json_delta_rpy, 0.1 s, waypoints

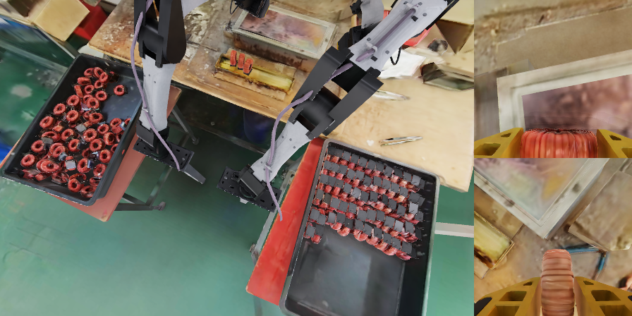R 459 -267 206, 41 37 -84, 63 -77 -3, 22. L 586 61 141, 64 -14 -76, -21 -98 0, 50. Camera -77 -168 654, 23 12 -96, 41 -91 -1

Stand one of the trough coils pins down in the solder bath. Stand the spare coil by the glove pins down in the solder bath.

{"right": {"position": {"x": 31.9, "y": 67.1, "z": 5.8}, "rotation": {"roll": 0.0, "pitch": -1.0, "yaw": 5.5}, "grip": 0.00}, "left": {"position": {"x": 11.4, "y": 1.4, "z": 14.5}, "rotation": {"roll": -0.1, "pitch": -3.0, "yaw": 1.1}, "grip": 0.07}}
